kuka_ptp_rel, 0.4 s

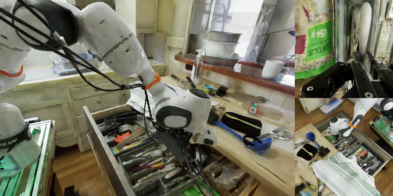R joints -28 45 2 -96 -2 142 -28, 604 -302 -111, 0 0 -100, -4 100 0, 17. Camera 273 -598 417, 40 80 -45, 90 -43 4

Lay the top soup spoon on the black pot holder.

PTP_REL {A1 0.05, A2 0.08, A3 -0.07, A4 0.00, A5 0.06, A6 0.05, A7 -0.03}
GRIP(0.0)
